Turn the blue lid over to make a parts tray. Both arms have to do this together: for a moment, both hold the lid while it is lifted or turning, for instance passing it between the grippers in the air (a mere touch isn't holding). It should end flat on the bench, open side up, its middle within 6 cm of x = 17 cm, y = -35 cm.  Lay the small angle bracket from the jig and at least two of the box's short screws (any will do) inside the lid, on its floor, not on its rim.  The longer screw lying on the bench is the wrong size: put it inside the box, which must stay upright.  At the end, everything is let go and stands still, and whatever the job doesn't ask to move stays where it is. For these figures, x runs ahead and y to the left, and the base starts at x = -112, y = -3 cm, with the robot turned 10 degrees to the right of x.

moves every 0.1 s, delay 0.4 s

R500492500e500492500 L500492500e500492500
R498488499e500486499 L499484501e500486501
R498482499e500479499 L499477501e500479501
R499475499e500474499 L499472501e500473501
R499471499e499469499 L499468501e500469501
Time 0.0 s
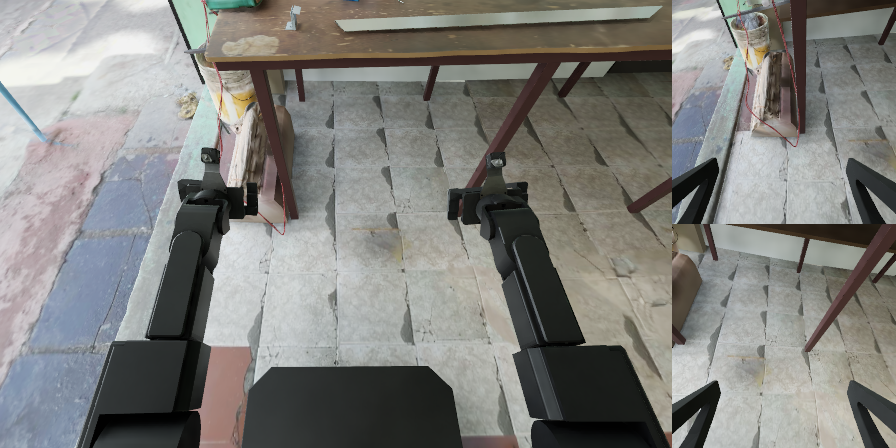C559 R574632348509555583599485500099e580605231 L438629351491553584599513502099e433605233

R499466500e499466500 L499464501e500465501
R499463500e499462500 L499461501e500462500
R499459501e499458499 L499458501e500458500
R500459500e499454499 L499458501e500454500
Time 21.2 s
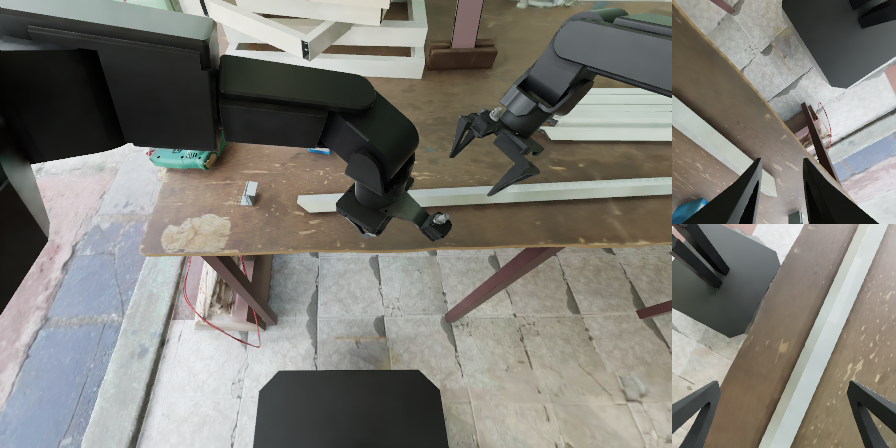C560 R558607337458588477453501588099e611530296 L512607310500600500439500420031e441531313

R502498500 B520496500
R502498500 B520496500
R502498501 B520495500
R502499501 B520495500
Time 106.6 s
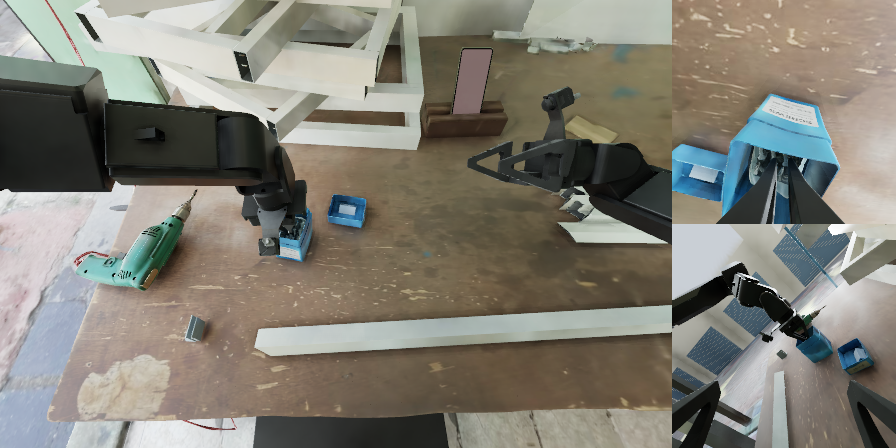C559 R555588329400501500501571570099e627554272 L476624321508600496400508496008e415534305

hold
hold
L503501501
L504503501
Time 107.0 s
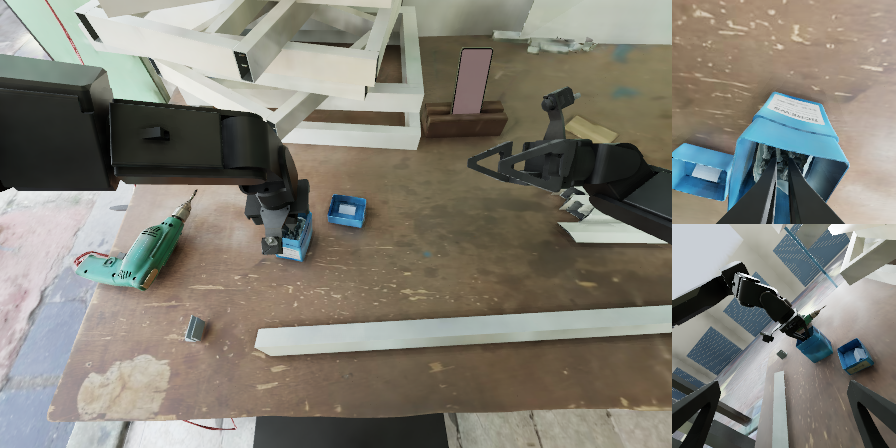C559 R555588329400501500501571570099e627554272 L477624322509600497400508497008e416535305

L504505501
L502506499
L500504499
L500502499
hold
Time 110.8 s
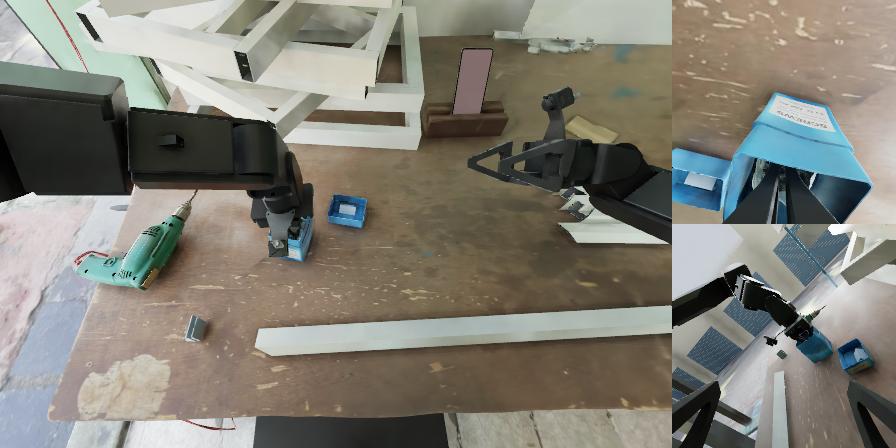C559 R555588329400501500501571570099e627554272 L478627320506600495400506496005e418535306

L527493519497501505496
L535501521497501506496
L530502523497500507496
L526502527497498507496
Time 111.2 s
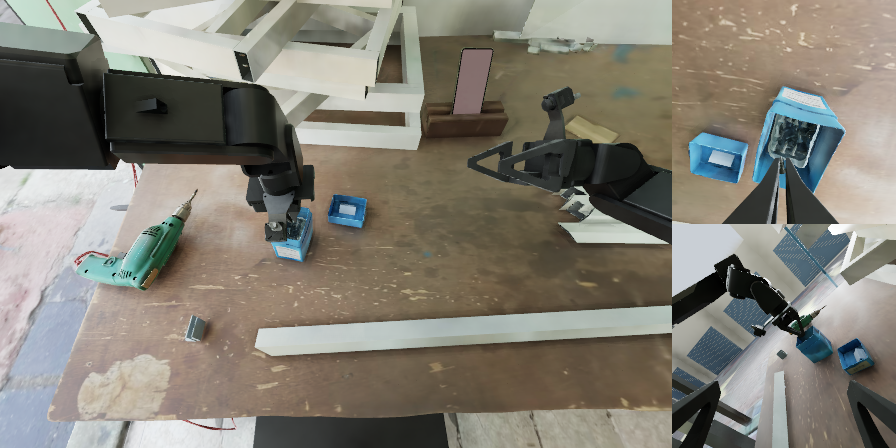C559 R554588329400501500501571570099e627554272 L480615322506600494400506496005e420530308

L523501527499498507496
L523505526499499506496
L523509525498499506496
L523511526499499507496
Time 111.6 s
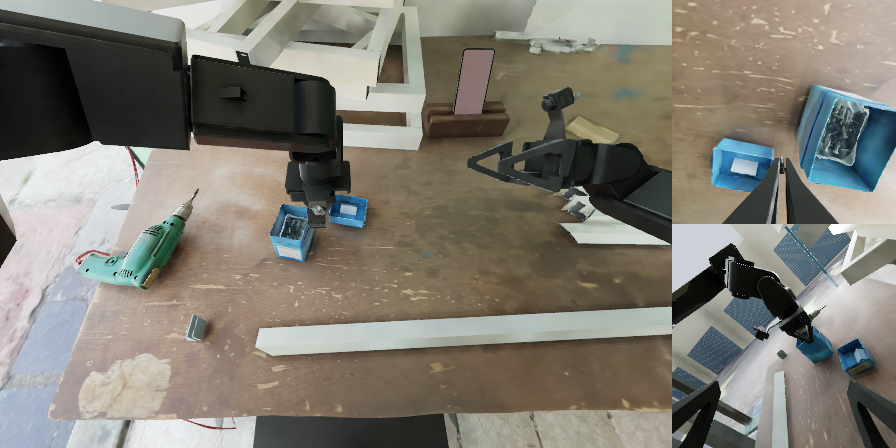C559 R555588329400501500501571570099e627554272 L494619327497598483400496498005e441529314

L518515520499499506496
L511518515499498505496
L503520509498498505496
L500512506499498503496
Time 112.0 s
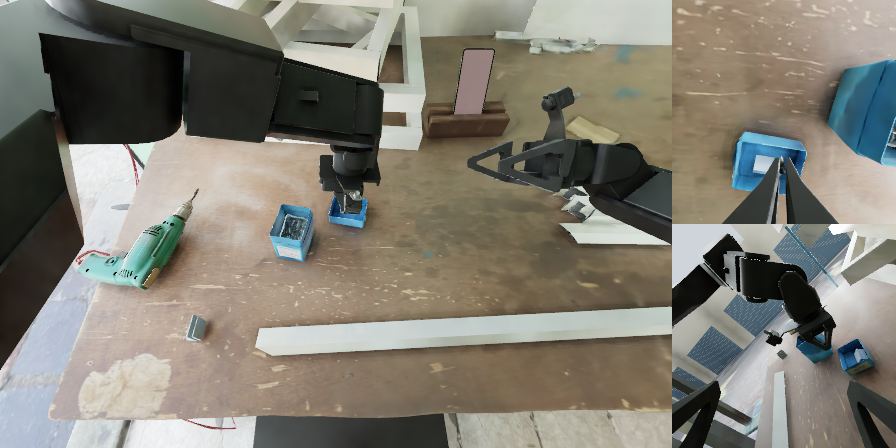C559 R555588329400501500501571570099e627554272 L505623334489597478401488500005e461530316

L499507505e499514498
L497506503e492515499
L500510494497497498496
L497505498
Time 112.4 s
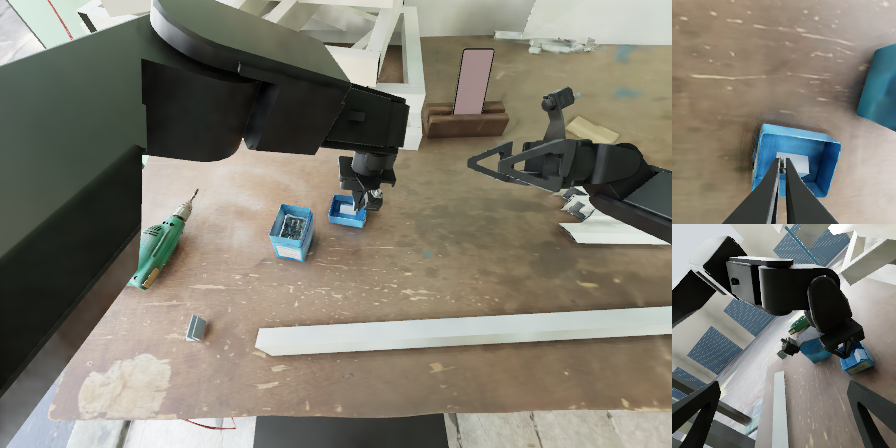C559 R555588329400501500501571570099e627554272 L509630336484595475401483500005e474534314

L495501504
L494502503e491507500
L494505501e490509500
L498507494498498498496
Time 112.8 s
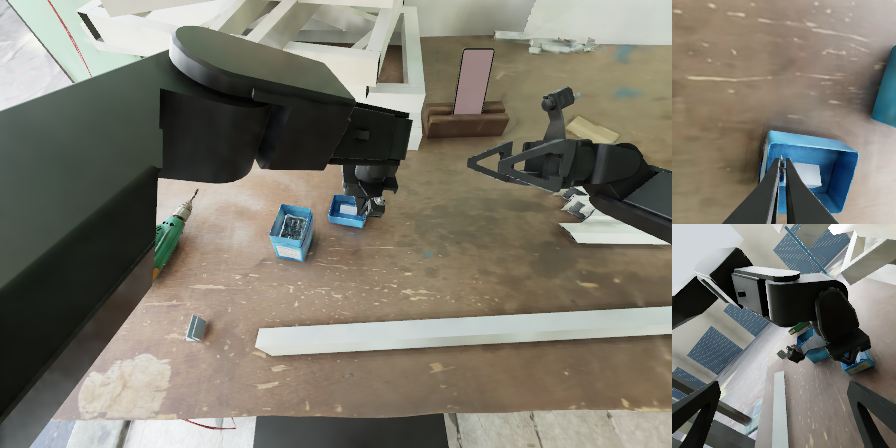C559 R555588329400501500501571570099e627554272 L510634336483595475402483501005e475539313

L494505499
L494501503
L493499503
L494499503
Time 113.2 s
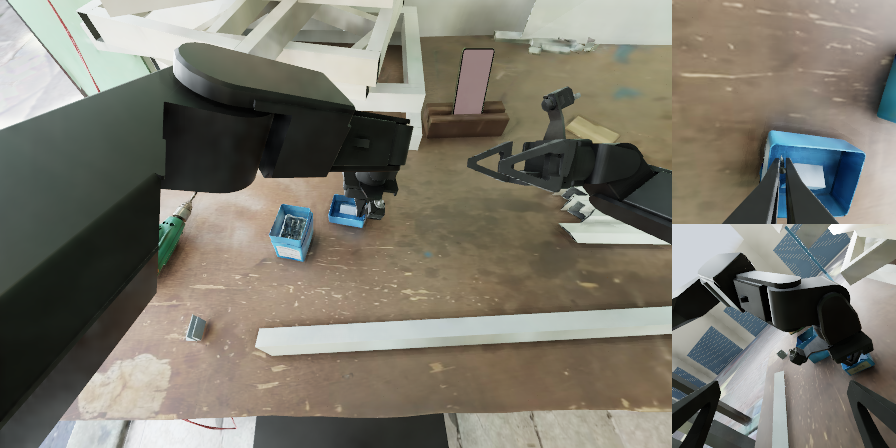C559 R555588329400501500501571570099e627554272 L510636336482596476402482502005e474542312

L494498503
L494498503
L494498502
L494498503
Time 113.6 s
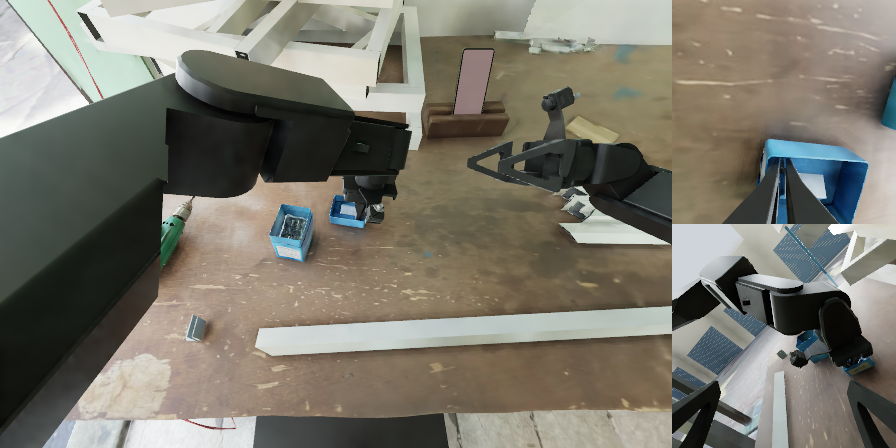C559 R555588329400501500501571570099e627554272 L510637335482595476402482502005e474543312

L494498502
L494498502
L494498502
L494498503
L494498503
L494498502
L494498502500498500514
L494498503500498500505
L495498502
L495498502
L495498502
L495498502
L495498502
L494499502
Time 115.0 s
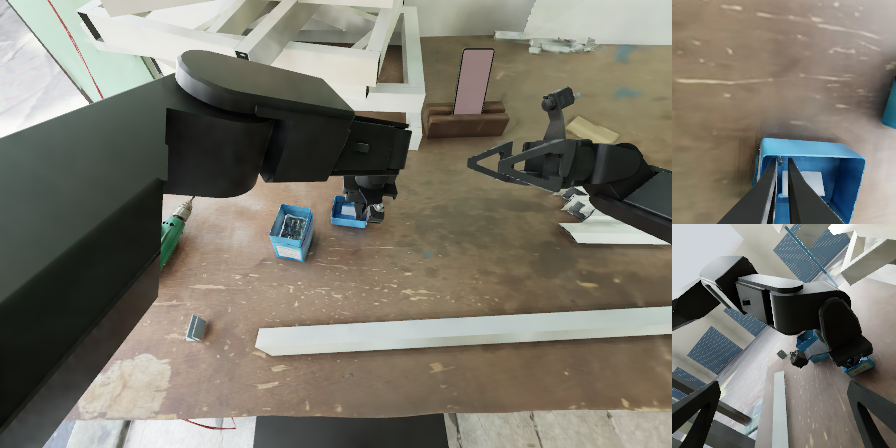C559 R555588329400501500501571570099e627554272 L510637335482595476402482502008e474543312

L495499502
L495491504
L495483506
L493478508
L493472513
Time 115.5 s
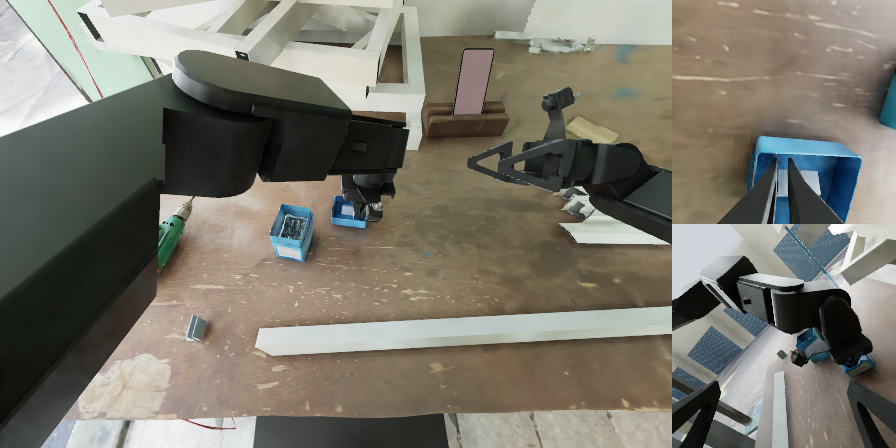C559 R555588329400501500501571570099e627554272 L509637336482595476402482500008e473543312

L495462512503501499500
L497455508503501498500
L485452496507502497500
L471453486511503497500
